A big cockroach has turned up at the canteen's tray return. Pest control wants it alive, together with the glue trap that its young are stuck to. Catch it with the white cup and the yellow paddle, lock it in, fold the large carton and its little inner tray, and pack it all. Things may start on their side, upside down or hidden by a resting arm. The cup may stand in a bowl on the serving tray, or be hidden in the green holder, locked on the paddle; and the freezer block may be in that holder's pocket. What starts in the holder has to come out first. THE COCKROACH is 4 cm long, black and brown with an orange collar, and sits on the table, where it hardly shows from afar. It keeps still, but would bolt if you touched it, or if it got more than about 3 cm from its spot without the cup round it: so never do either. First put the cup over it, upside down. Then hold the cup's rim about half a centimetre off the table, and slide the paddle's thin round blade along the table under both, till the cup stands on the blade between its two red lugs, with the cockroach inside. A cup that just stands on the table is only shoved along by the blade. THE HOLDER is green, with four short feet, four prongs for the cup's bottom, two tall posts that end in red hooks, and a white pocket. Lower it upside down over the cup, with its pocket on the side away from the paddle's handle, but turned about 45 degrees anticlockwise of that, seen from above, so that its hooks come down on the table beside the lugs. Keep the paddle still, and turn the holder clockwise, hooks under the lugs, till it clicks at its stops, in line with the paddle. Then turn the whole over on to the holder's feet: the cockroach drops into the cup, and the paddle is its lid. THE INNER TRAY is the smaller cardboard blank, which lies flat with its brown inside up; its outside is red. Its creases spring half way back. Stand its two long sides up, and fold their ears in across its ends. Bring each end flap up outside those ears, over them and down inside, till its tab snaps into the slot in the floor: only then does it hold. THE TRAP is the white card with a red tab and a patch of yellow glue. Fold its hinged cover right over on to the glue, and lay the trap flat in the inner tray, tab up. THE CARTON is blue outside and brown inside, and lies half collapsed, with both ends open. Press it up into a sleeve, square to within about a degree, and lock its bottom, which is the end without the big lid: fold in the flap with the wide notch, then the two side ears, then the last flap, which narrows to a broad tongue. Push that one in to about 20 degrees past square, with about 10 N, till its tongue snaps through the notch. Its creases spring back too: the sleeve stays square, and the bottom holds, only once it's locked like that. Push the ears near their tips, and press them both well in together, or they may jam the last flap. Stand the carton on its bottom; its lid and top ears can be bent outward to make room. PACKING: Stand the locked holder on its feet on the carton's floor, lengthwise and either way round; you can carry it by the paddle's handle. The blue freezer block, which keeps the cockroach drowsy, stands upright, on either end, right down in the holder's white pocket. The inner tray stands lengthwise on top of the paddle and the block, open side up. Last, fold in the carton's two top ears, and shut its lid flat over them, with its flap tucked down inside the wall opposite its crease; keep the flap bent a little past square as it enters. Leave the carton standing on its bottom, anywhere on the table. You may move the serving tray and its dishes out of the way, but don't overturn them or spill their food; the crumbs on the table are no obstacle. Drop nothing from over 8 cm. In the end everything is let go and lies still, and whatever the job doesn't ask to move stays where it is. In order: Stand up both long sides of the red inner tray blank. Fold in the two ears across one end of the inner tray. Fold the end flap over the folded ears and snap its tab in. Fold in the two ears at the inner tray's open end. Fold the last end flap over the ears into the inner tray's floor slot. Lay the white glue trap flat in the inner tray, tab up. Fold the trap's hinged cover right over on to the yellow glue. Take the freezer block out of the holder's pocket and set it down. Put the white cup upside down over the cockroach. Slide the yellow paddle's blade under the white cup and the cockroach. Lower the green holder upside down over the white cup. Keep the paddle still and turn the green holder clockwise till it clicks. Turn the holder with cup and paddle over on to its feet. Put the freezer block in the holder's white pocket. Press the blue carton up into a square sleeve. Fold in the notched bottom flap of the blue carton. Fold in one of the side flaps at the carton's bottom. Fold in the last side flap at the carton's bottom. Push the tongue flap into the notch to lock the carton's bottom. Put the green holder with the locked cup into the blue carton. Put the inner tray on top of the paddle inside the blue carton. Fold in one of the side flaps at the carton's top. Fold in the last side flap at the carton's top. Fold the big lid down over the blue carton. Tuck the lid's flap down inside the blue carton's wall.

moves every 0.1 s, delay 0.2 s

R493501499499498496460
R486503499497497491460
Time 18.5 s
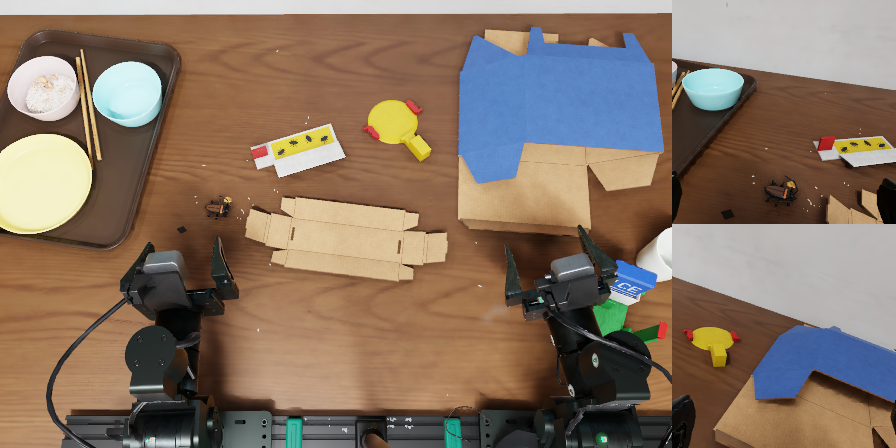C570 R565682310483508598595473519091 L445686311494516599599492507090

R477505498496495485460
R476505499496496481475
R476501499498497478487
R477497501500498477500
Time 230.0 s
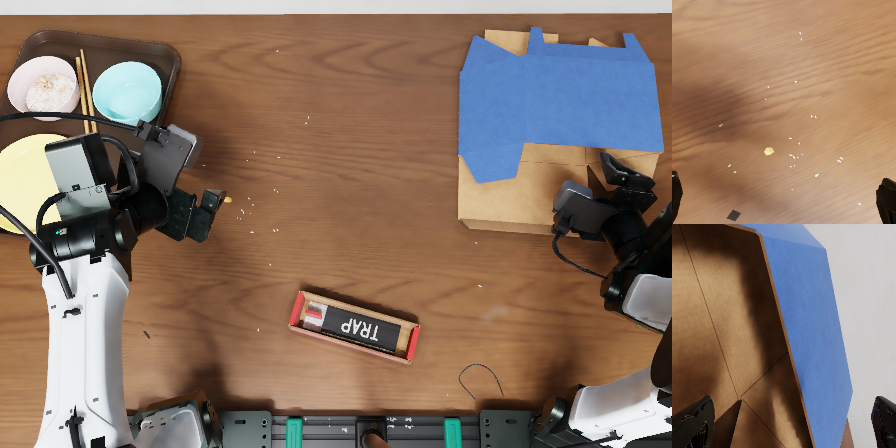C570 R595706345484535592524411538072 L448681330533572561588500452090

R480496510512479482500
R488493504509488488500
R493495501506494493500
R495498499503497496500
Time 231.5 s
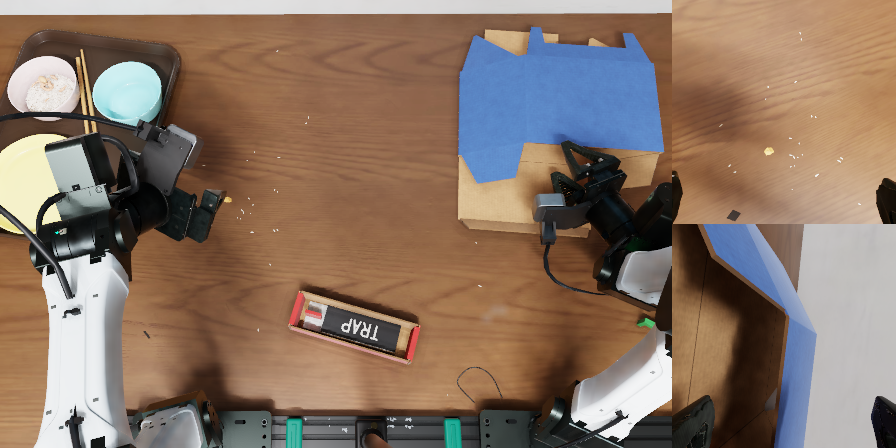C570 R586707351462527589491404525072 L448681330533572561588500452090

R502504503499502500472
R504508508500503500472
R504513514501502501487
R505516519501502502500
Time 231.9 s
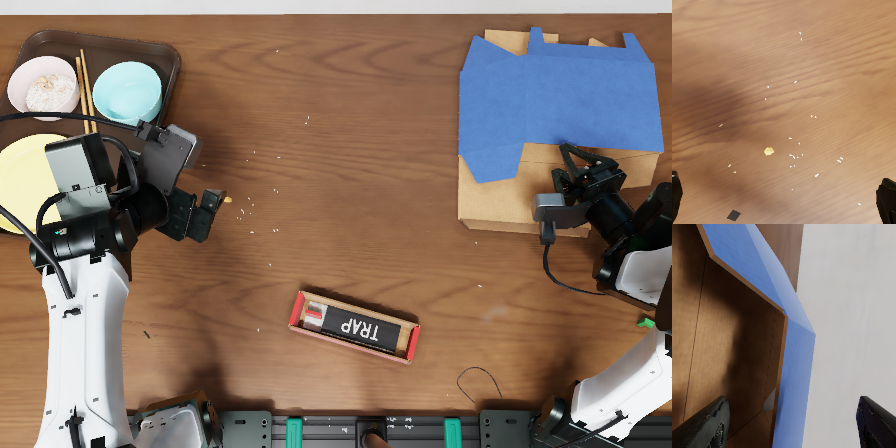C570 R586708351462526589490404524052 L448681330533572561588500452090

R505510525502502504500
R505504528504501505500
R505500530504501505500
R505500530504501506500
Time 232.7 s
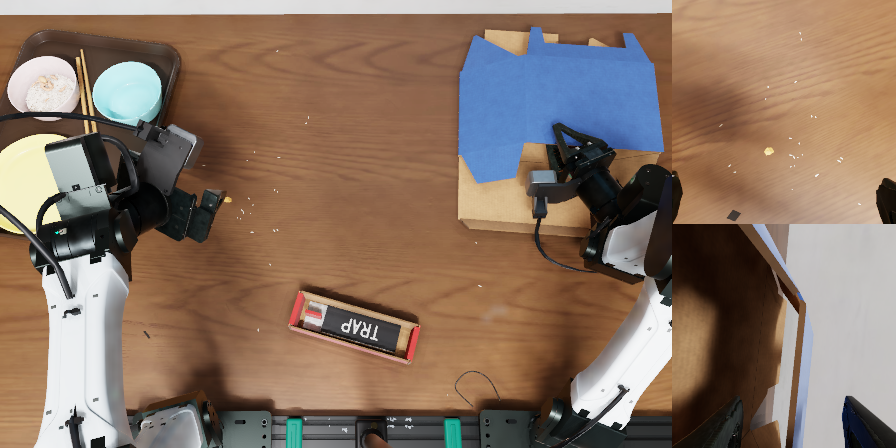C570 R586712365461517590492401515045 L448681330533572561588500452090

R504500505499502503500
R504501504499502502500
R504500504
R504500504
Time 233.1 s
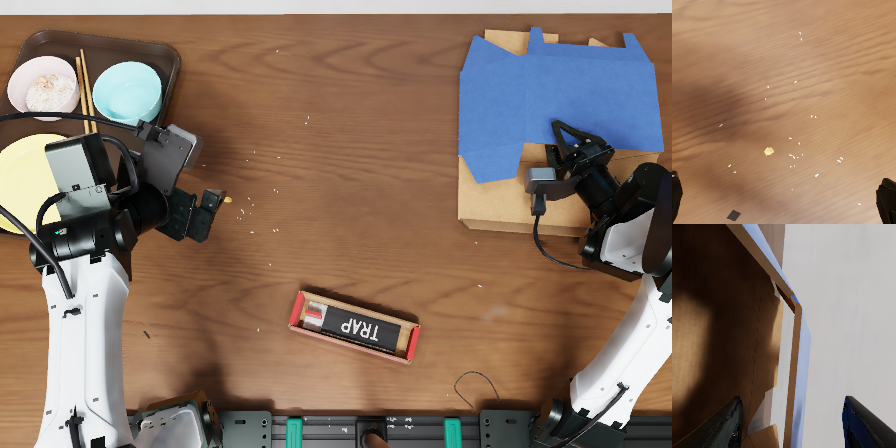C570 R586712366460516590493401514045 L448681330533572561588500452090

R504500504
R504500504
R504500504
R504501503
R502502502
R502503501
R501503501
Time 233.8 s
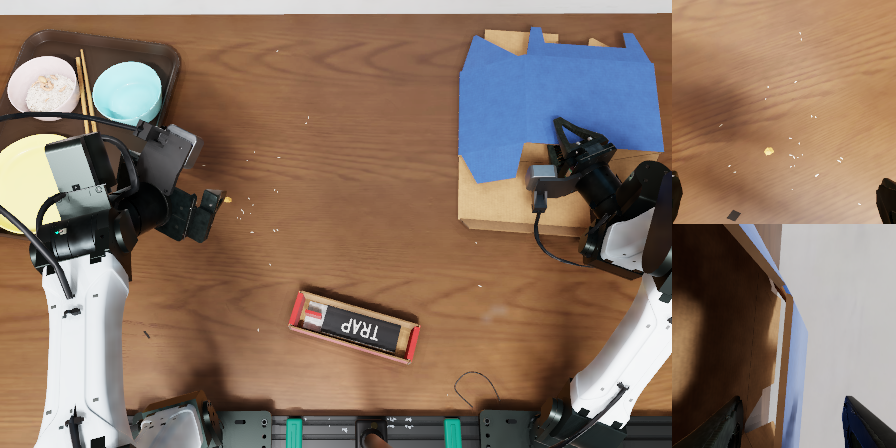C570 R587711367461515591494401514045 L448681330533572561588500452090

R501503500
R501503500
R501503500
R501503500
R501503500
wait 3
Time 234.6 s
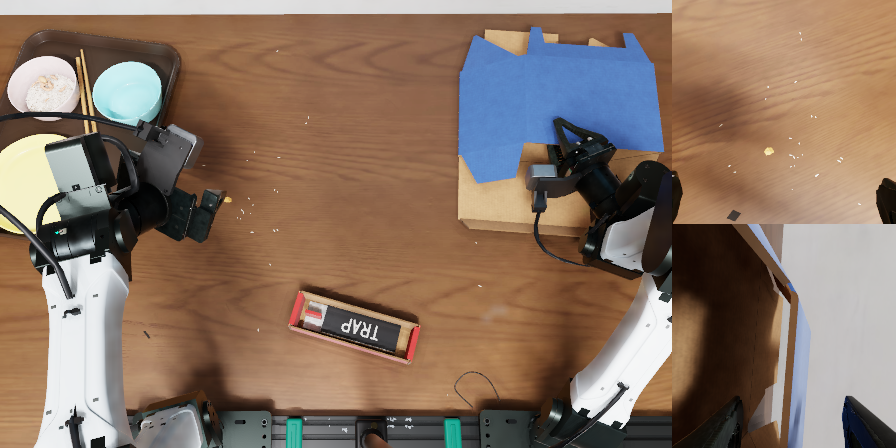C570 R587712367462516591495401515045 L448681330533572561588500452090

hold
R500492501501500500460
R501484502503499499460
R500482499502499499479
R497483495501499500500
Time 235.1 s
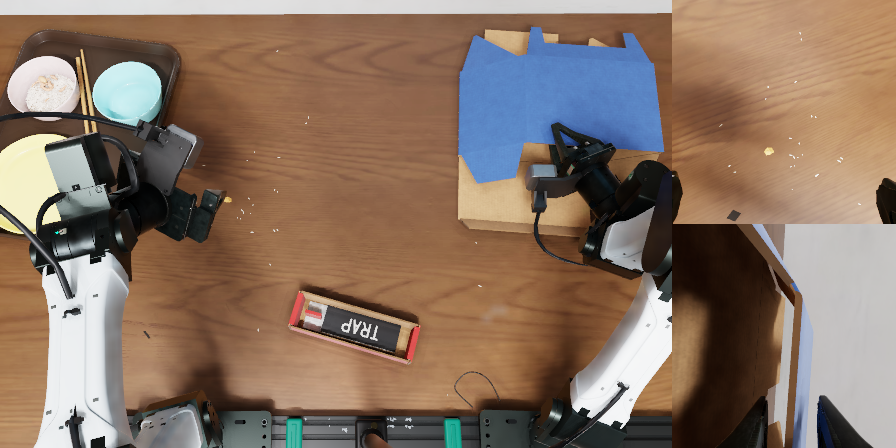C570 R587712368462516591495401515004 L448681330533572561588500452090

R484481492502506499500
R472479489503513499500
R460480488503521499498
R457483489503528499498
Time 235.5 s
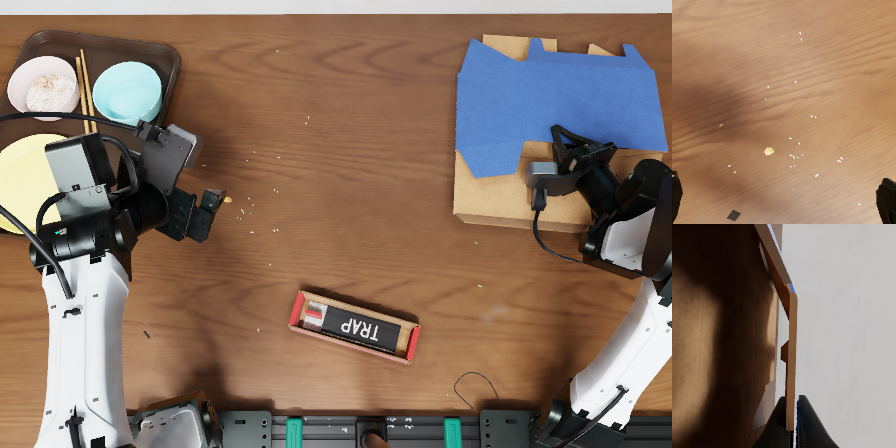C570 R585710366465517592496401517003 L448681330533572561588500452090

R463488492502533500498
R472490495501537500498
R479491501501540500498
R481493505501542500498
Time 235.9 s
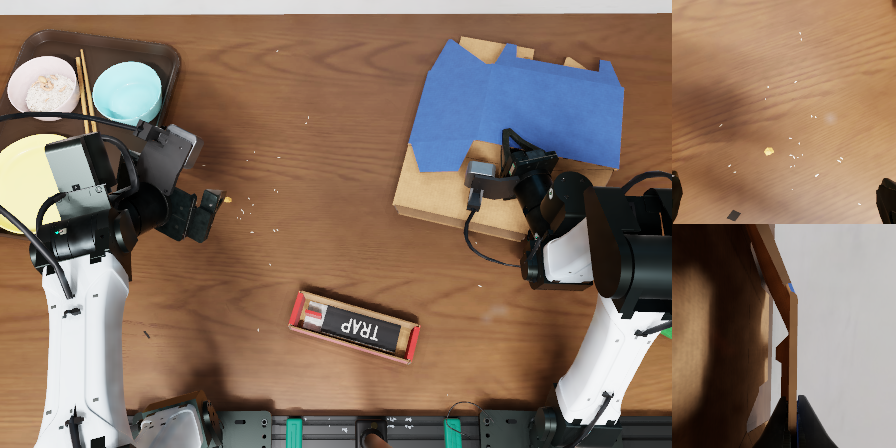C570 R564708364482517597498401516003 L448681330533572561588500452090

R481493511502545499498
R481494513502546499498
R485496513503545499498
R488496511503543499498
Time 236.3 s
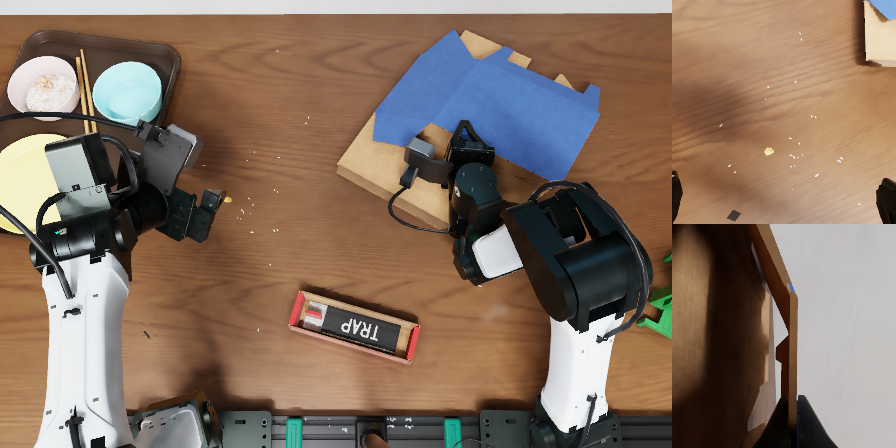C570 R547707369514518597501402518003 L448681330533572561588500452090

R492499510503540499498
R494501509503536499498
R499503503504528499498
R504503499505520500498
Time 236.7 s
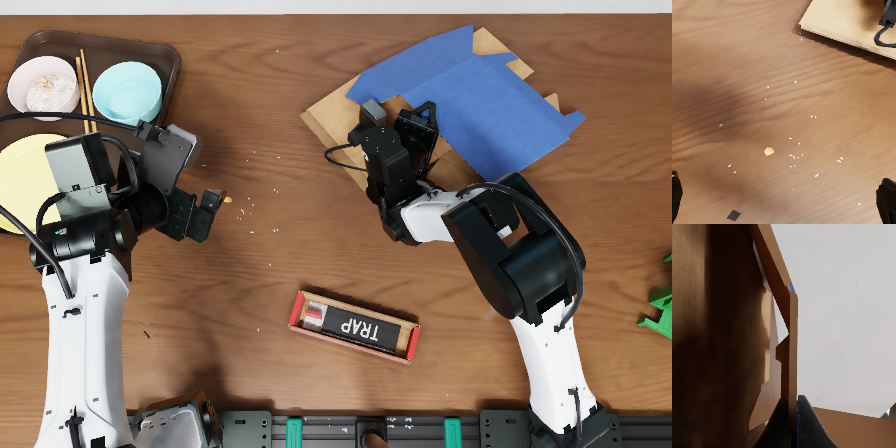C570 R535707377548518586505402518003 L448681330533572561588500452090

R509503496504513500498
R508501496503508499498
R506500496502505499498
R504499497501504498498
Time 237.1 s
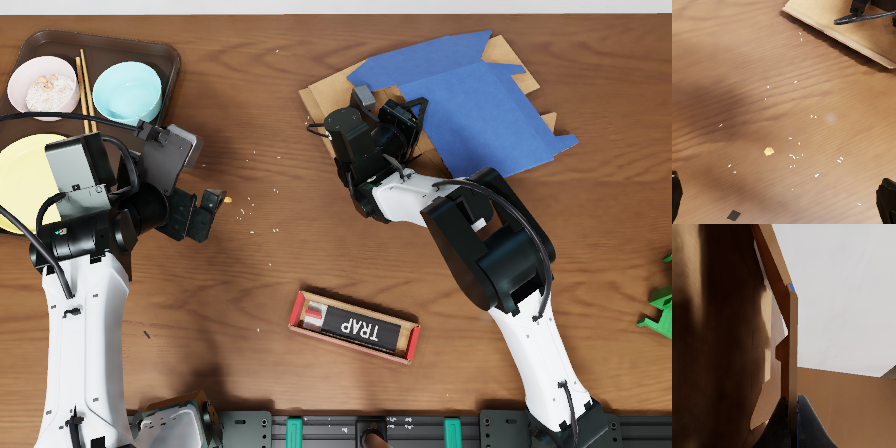C570 R534708378562516577508401515003 L448681330533572561588500452090

R503498498501503499498
R503498498501503499498
R503498499
R503498499
